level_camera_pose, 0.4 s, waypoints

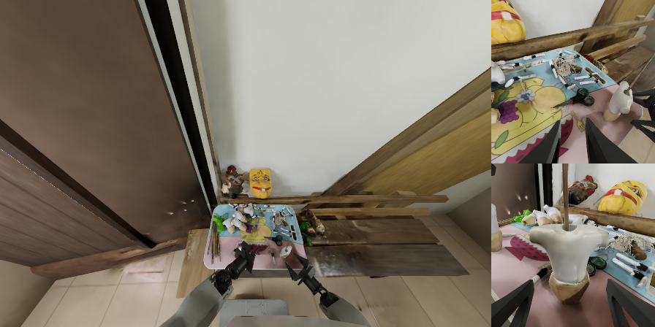R 245 898 171, -63 4 78, 78 0 63, 69. L 45 790 201, 66 36 66, 74 -17 -65, 24. Base. Camera 957, 0 70 72, 100 0 0
R561725293437504578578500563069 L511698300566536566574483435024 B500500500

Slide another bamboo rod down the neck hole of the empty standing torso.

R555724277428511569569500572070 L493699302551556566584482449024
